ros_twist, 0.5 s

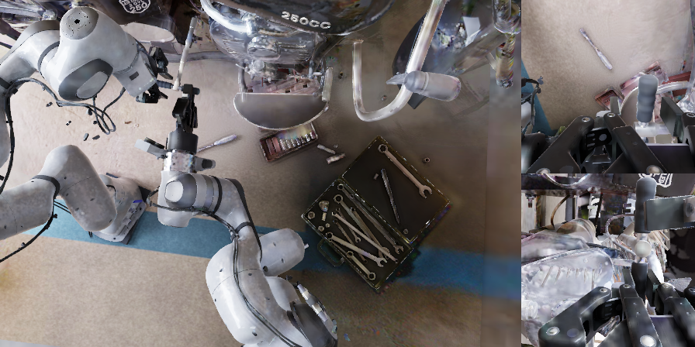R 338 72 419, 96 29 2, -5 12 99, 19. L 325 134 418, 9 -21 -97, 99 14 6, 48. Camera 76 -234 1447, 13 5 -99, 38 -93 0

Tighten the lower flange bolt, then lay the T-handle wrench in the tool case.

right_twist: {linear: {x: 0.001, y: 0.000, z: 0.001}, angular: {x: 0.00, y: 0.00, z: 0.00}}
right_gripper: {position: 0.000}
left_twist: {linear: {x: -0.001, y: 0.006, z: 0.004}, angular: {x: -0.01, y: 0.01, z: 0.01}}
left_gripper: {position: 0.048}
